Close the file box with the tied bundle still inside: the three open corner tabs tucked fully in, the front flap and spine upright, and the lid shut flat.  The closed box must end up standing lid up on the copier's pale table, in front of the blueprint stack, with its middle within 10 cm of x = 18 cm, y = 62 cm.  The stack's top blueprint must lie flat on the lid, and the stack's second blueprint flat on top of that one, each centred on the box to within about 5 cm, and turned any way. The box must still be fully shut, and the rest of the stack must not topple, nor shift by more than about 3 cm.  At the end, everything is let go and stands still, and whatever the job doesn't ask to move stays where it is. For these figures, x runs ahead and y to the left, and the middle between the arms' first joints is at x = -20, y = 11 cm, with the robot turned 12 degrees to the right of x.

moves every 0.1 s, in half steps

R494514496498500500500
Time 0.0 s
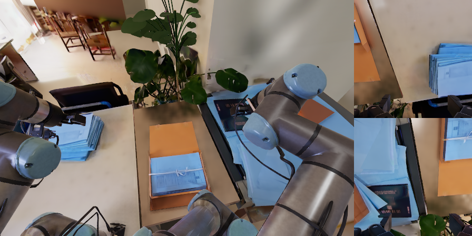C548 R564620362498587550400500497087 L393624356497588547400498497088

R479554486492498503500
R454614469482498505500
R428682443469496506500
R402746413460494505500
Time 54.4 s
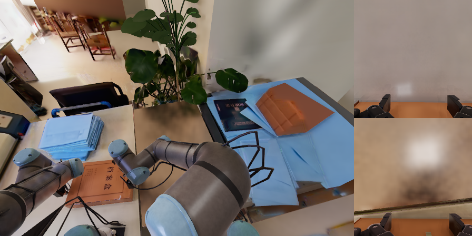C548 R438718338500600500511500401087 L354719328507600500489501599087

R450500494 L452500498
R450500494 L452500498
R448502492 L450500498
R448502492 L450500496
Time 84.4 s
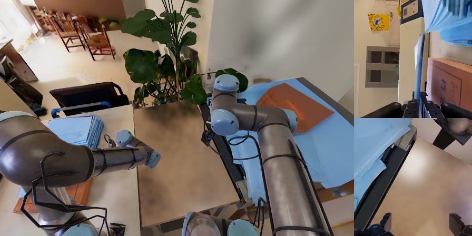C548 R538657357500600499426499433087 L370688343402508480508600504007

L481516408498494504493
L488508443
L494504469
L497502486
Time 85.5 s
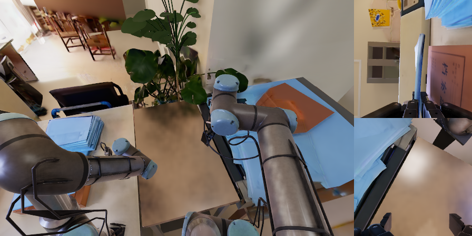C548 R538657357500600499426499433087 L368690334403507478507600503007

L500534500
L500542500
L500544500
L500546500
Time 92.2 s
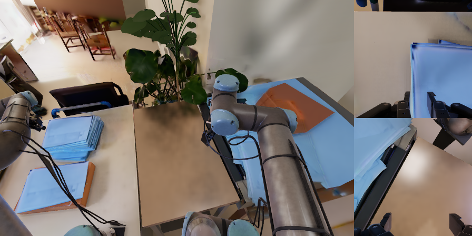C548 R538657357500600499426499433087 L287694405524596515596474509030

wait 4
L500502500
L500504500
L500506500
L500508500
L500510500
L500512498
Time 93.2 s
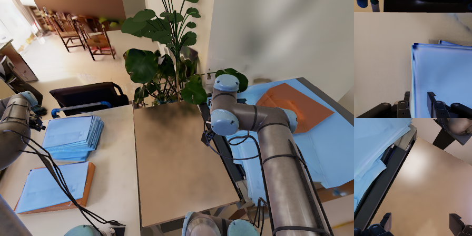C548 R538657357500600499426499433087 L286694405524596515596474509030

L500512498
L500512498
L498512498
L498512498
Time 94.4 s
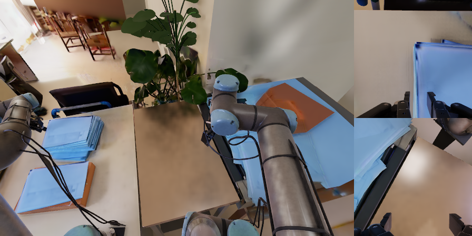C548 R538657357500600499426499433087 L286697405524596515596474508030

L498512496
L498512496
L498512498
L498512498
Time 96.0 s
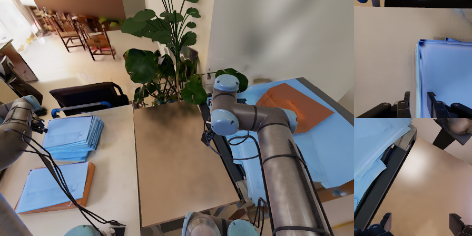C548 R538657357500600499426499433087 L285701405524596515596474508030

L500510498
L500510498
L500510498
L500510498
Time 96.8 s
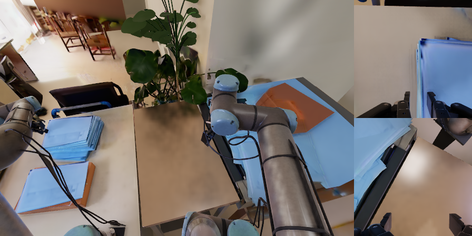C548 R538657357500600499426499433087 L285702405524596515596474508030

L500510496
L500500500
hold
hold
hold
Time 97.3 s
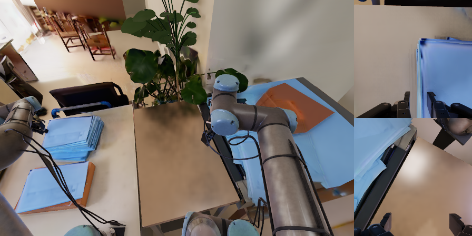C548 R538657357500600499426499433087 L285702405524596515596474509030

L502498500
L504498500
L516496501
L528496504
L540494505
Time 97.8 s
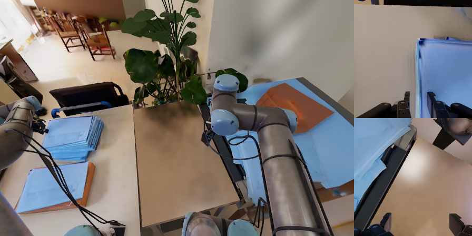C548 R538657357500600499426499433087 L287702405525596515596474509030

L546492505
L548492506
L550492506
L546494505
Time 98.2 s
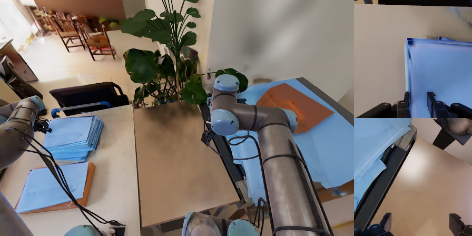C548 R538657357500600499426499433087 L292701406524596515596474509030

L548494506
L548494506
L550494506
L552494506
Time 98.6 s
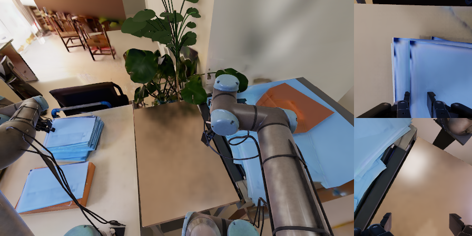C548 R538657357500600499426499433087 L296701406524596515596474509030

L552494506
L552494506
L548494504
L536480503
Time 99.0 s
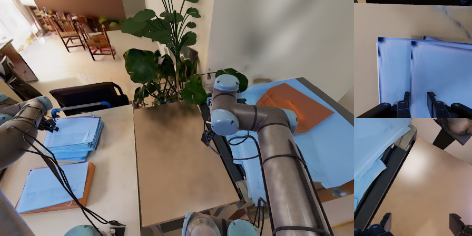C548 R538657357500600499426499433087 L303700407524596515596474509030

L524468502
L542432505499498516509
L564398507496496532509
L586372508494494548518
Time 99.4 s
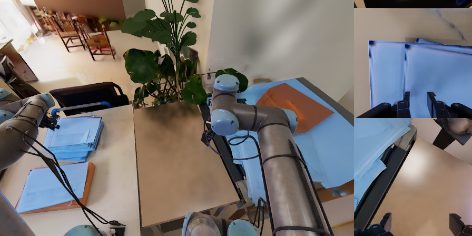C548 R538657357500600499426499433087 L307693408519597514597480510034

L602354510492494556518
L582384508495494546516
L586378508494494548515
L588374509494494550507
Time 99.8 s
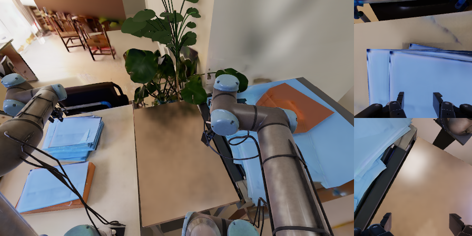C548 R538657357500600499426499433087 L318678409498599511599501512051

L570400505495496540506
L552428502496498528500
L530458500499498516500
L516478499499500508500
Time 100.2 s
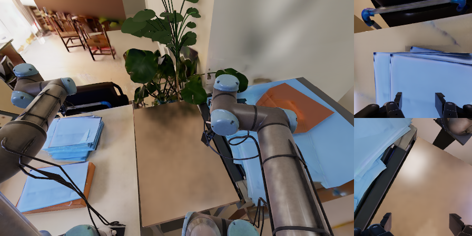C548 R538657357500600499426499433087 L325668410484598509598514514054

L508490499
L506496498
L504498498
hold
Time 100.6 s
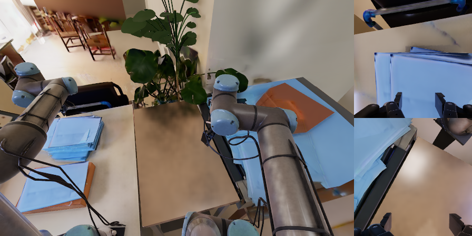C548 R538657357500600499426499433087 L326667409483598509598516513054

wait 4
L502506500498498500500
L516516499494494504500
L536534497485490509500
L561554494475486514500
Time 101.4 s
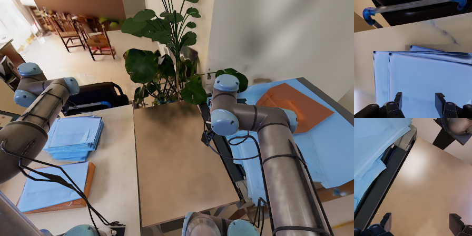C548 R538657357500600499426499433087 L328668409482598506597517515054

L585570490466482524500
L603578486459478533500
L618580481459478545500
L628574479458480557500
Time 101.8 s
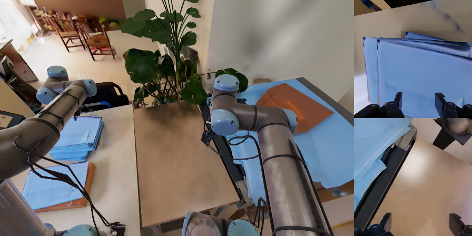C548 R538657357500600499426499433087 L339677408470595489593531520054

L634562482463486569500
L637548488470492578500
L637532498480500585500
L638516508489510587500
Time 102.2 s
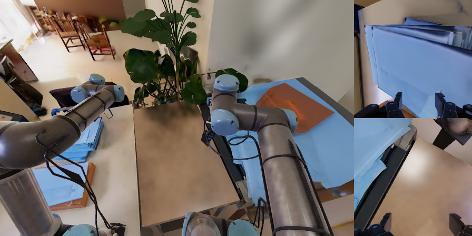C548 R538657357500600499426499433087 L355684406444579475578560517054

L635504520498518586500
L634496528504524581500
L628490534511530573500
L618488537514532561500
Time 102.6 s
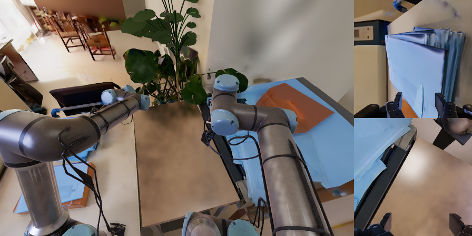C548 R538657357500600499426499433087 L371684408419556480554583512054

L600488533514530549500
L576490528511524535500
L551494518508516523500
L529498512505510512500
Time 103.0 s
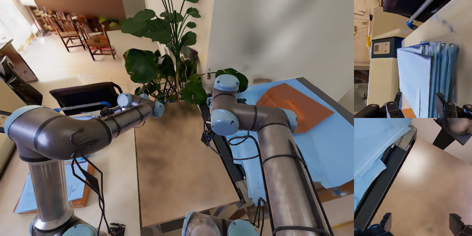C548 R538657357500600499426499433087 L380682412410543491542590512054

L516500507502504506500
L508500505
L504500502
L504500502
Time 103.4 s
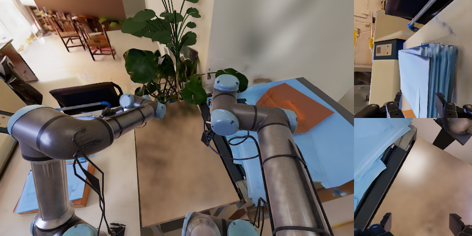C548 R538657357500600499426499433087 L382682412409541493540591511054

hold
hold
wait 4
L494510498500502504500
L490522497499502508500
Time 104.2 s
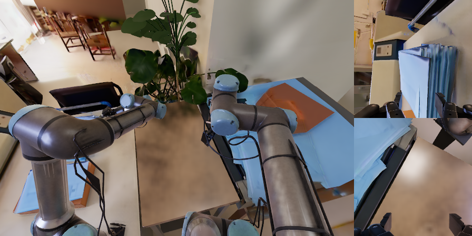C548 R538657357500600499426499433087 L382682412409540493539591511054

L486532495499502514500
L484540493499500516500
L484542493499500516500
L484542493499500518500
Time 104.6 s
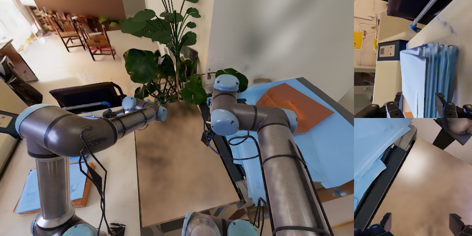C548 R538657357500600499426499433087 L381686412407535494535593511054

L482544493499500518500
L482544493499502518500
L482546493499502518500
L482544493499502516500
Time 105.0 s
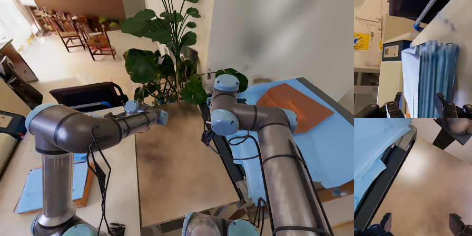C548 R538657357500600499426499433087 L379692411404528494527596511054

L475532492499500516500
L466520493499500514500
L458510493497500514500
L452504494497500512500
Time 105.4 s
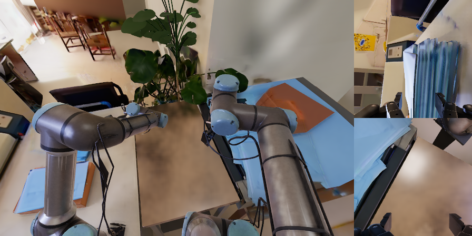C548 R538657357500600499426499433087 L376695411403522494521597510054

L450502494499500512500
L448500494499500512500
L446500494499500512500
L448498494499500512500
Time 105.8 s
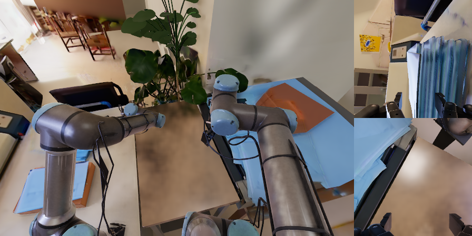C548 R538657357500600499426499433087 L370694411402517494516598510054

L460500495499500510460
L472500496500500506460
L484500497500500504460
L490500497
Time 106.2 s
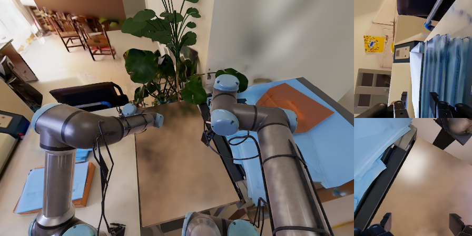C548 R538657357500600499426499433087 L366694410401514495513599510031

L494500498498500500462
L496500498498500500477
L496500498498500500486
L498500498500500500486
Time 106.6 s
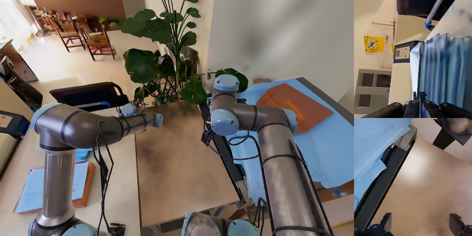C548 R538657357500600499426499433087 L366694410401514495513599509004

L498500498500500500495
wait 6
L502484500
L502470500
L503430488
L502396478
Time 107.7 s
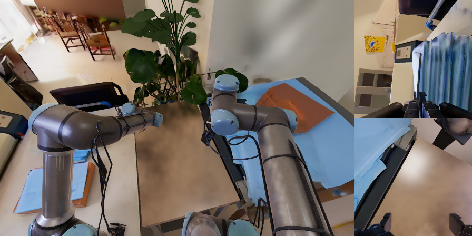C548 R538657357500600499426499433087 L365691409401514494513599509004

L504370450
L504356424
L503388430
L502422448
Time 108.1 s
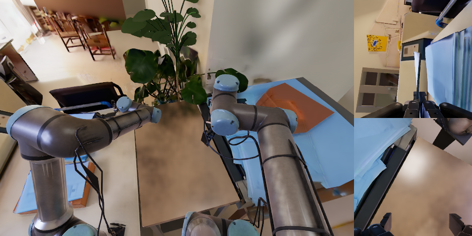C548 R538657357500600499426499433087 L366675402401514494513599509004

L502456468
L501478484
L501490492
L502496496
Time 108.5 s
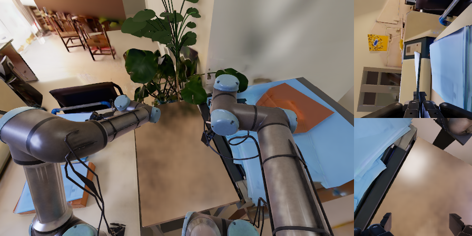C548 R538657357500600499426499433087 L366671399401514494513599509004

hold
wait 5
L503508488
L512522451498496500496
L520542393496492500496
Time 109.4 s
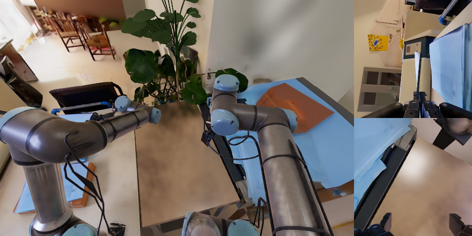C548 R538657357500600499426499433087 L366672398401514494513599509004

L527558330492488501496
L525570269492484503496
L519556305492486503496
L508558278492484505496
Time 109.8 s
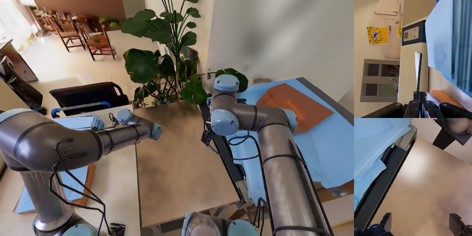C548 R538657357500600499426499433087 L370679378401513489512599507004

L496554263491484507496
L484550250493482508496
L485536302495486508496
L477528324495488508496
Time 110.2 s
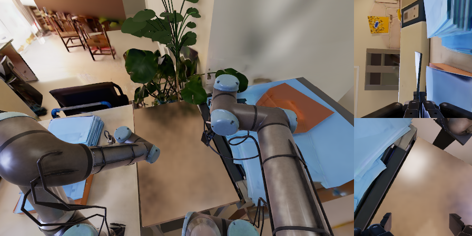C548 R538657357500600499426499433087 L369685350402510482509600504004

L480518368498492506496
L485512409498494504496
L488506443
L494504469
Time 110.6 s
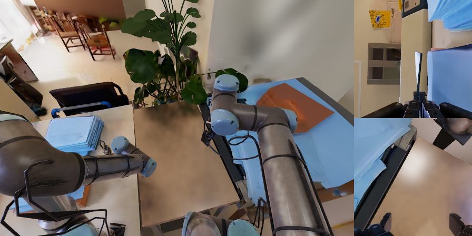C548 R538657357500600499426499433087 L367687336403507479506600503004

L497502486
L498500494
hold
hold
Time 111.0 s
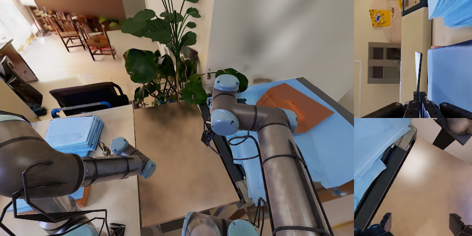C548 R538657357500600499426499433087 L367688334403507478506600503004

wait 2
L500512500
L500524500
L500536500
L500544500
L500544500
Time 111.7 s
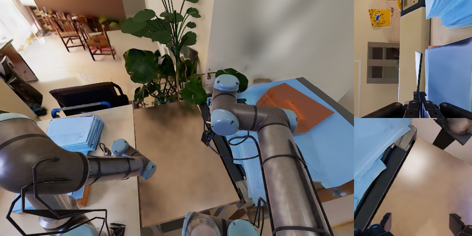C548 R538657357500600499426499433087 L367691334403507478506600503004

L500546500
L500546500
L500548500
L500550500
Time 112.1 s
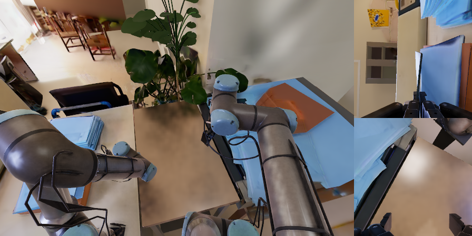C548 R538657357500600499426499433087 L367697334403507478506600503004

L500546500
L498526500503500484516
L496506500506500470516
L494492500509500455531
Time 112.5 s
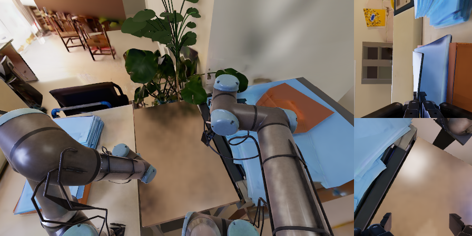C548 R538657357500600499426499433087 L367700334403512478511599504010

L490484497512500445531
L488482497515500439531
L486484497515500437528
L486488497515500437526
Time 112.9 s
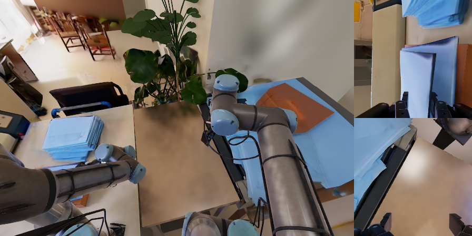C548 R538657357500600499426499433087 L365698333409536479535593510041

L484492497515500437525
L486498497515500437523
L486502497515502435521
L500498500512502451517
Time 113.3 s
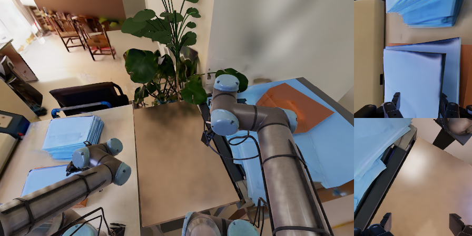C548 R538657357500600499426499433087 L364698333422560482558580515065

L514492505509502467515
L525464508505500482507
L531438508503500490506
L543402511
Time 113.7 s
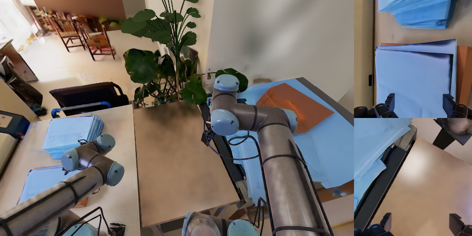C548 R538657357500600499426499433087 L366695333429569484567573516076

L551374514
L541394511
L529422508
L518454505
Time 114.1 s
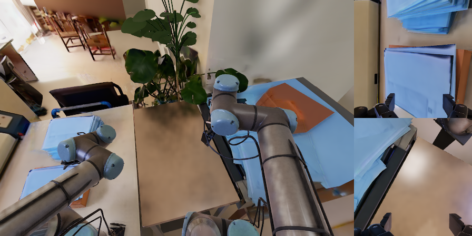C548 R538657357500600499426499433087 L371682334430569484567572517076

L510476503
L506490502
hold
L498506502
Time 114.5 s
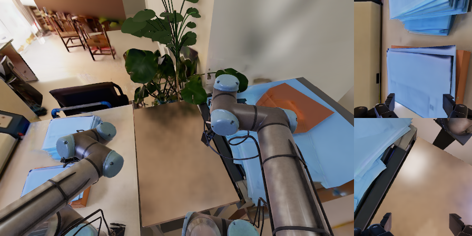C548 R538657357500600499426499433087 L372679335430569484567572517076

L496508500
L496510500
L496508500
L496506498
